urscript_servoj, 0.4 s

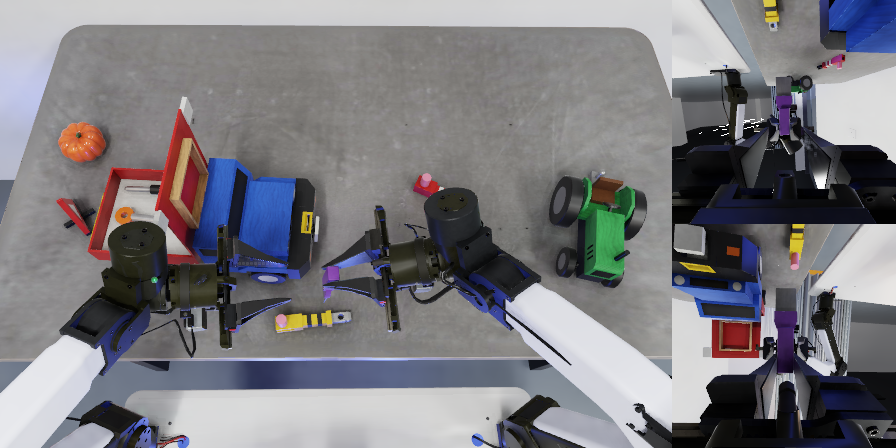R joints 33 72 46 -5 -56 150, 205 -4 224, -5 95 -31, -100 -6 -3, 20. L joints -23 58 33 -1 58 -152, 199 62 215, 11 -96 -25, 99 10 5, 47. Camera 9 -5 835, 41 -1 -91, -1 -100 1
servoj([0.5774, 1.2579, 0.8046, -0.0820, -0.9708, 2.6110]) # right
rq_move(198) # right
servoj([-0.3945, 1.0133, 0.5698, -0.0164, 1.0085, -2.6586]) # left
rq_move(120) # left

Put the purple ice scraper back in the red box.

servoj([0.5727, 1.2515, 0.8053, -0.0503, -1.0023, 2.6203]) # right
rq_move(255) # right
servoj([-0.3929, 1.0144, 0.5794, -0.0245, 1.0221, -2.6528]) # left
rq_move(119) # left
